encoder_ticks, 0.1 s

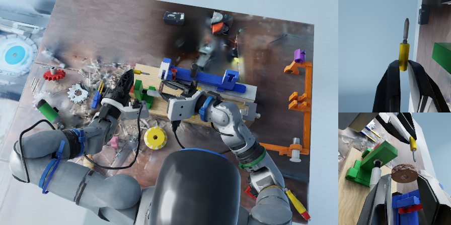R joints -42 -11 33 -10 -20 15 44, 295 108 127, 34 89 -30, 70 -2 71, 28. L joints -75 98 -111 -36 -9 28 46, 317 200 128, 97 -21 -8, -9 -3 -100, 9. Camera -1 41 859, 31 6 -95, 19 -98 0
1567,1928,2419,1931,1822,2214,2548,28,1199,3159,788,1640,1948,2365,2570,9

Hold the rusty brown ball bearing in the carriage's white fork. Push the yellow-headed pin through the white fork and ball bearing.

1567,1928,2419,1931,1822,2214,2548,15,1194,3159,793,1625,1943,2379,2560,0
